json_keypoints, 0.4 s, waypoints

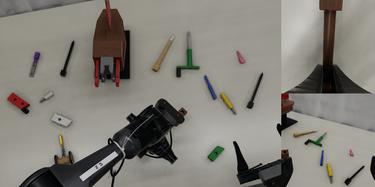R 179 -273 186, 96 14 -24, 20 -95 23, 100. L 226 -31 53, 0 0 -100, -80 -60 0, 12. Camera 76 18 904, 33 -4 -94, -13 -99 0
{"right": {"points": [63.7, -290.2, 214.5, 167.1, -215.8, 172.5, 190.9, -330.0, 199.9]}, "left": {"points": [225.8, -30.3, 173.1, 213.5, -40.3, 53.1, 239.1, -21.4, 53.1]}}

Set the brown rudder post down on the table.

{"right": {"points": [63.7, -290.3, 214.5, 167.1, -215.8, 172.6, 190.9, -330.0, 200.0]}, "left": {"points": [231.6, -41.0, 181.2, 223.1, -40.9, 61.1, 243.1, -40.4, 61.3]}}
